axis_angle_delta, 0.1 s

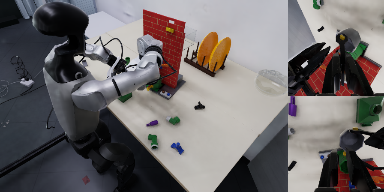R 288 -43 136, -5 -1 -100, -2 100 -1, 12. L 262 6 130, 51 -60 -61, -1 70 -71, 6. Camera -118 -534 683, 44 54 -72, 77 -64 0

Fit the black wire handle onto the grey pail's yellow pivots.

right position: 0.0 0.1 0.4; rotation: 0.73 0.37 -0.58 3.0; gripper: 1.2
left position: 0.1 0.6 0.0; rotation: 0.72 0.37 0.58 3.0; gripper: 0.0
